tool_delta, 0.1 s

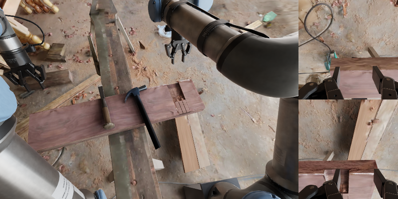R 187 587 532, 12 89 -43, 96 0 28, 52. L -461 587 342, 13 89 -43, 96 -1 28, 52. Camera 699, 6 89 46, 100 -6 0

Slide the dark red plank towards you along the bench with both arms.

done
